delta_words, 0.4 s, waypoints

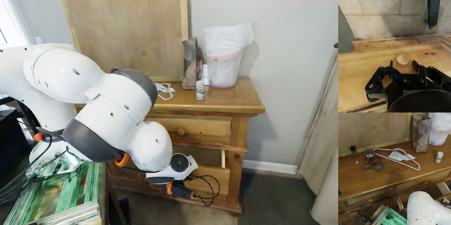R -23 729 640, -5 83 55, -95 -21 24, 70. Camera 349, -5 46 89, 99 10 0

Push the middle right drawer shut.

R right 17 down 9 away 78 cw 1 tipright 1 close 1
